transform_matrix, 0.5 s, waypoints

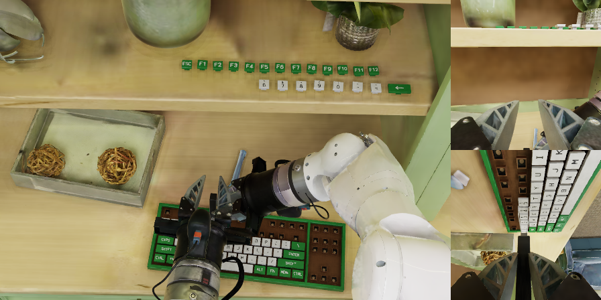R 562 -17 116, 10 72 -68, -99 13 0, 15. L 525 -10 262, 99 -13 -10, -13 -99 0, 23. Camera 9 -17 1196, 53 -1 -85, 0 -100 2
right matrix: -0.094 -0.991 0.097 0.562 -0.676 0.135 0.724 -0.017 -0.731 0.003 -0.682 0.116; gripper: 0.015
left matrix: 0.095 -0.129 0.987 0.525 -0.013 -0.992 -0.128 -0.010 0.995 0.000 -0.096 0.262; gripper: 0.023

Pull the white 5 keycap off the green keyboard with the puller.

right matrix: -0.092 -0.991 0.097 0.562 -0.676 0.134 0.725 -0.017 -0.731 0.001 -0.682 0.116; gripper: 0.000
left matrix: 0.329 -0.178 0.928 0.512 -0.057 -0.984 -0.168 0.005 0.943 0.002 -0.334 0.109; gripper: 0.022
